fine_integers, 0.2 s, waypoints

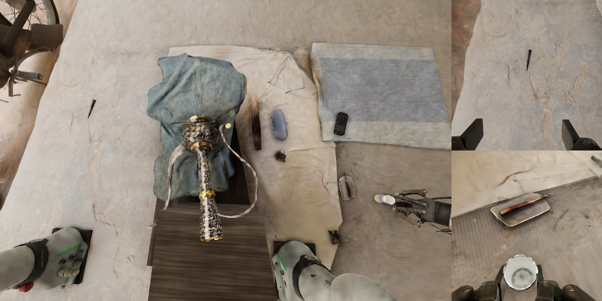R 252 -838 50, 23 58 -78, 94 -34 2, 34. L 353 525 390, 47 0 -88, 1 -100 1, 88. Camera 298 -197 685, 20 3 -98, 5 -100 -2
25227,-83784,4993,-21740,-15348,-7784,3400,35276,52506,39037,30395,181,7652,8780

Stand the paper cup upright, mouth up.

25907,-83198,3535,-21199,-14866,-8235,1,35274,52505,39035,30395,181,7651,8780
